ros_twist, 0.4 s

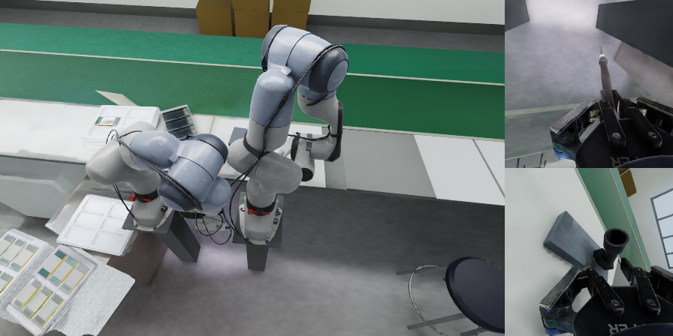R 368 -407 52, 89 -8 -45, 36 -47 80, 47. L 56 40 -204, 29 26 -92, -14 96 23, 16. Camera -440 -250 941, 57 7 -82, 12 -99 0

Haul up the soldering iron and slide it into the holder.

right_twist: {linear: {x: -0.007, y: -0.026, z: 0.006}, angular: {x: 0.02, y: -0.03, z: 0.08}}
right_gripper: {position: 0.047}
left_twist: {linear: {x: -0.026, y: 0.030, z: 0.104}, angular: {x: 0.12, y: 0.31, z: 0.18}}
left_gripper: {position: 0.000}
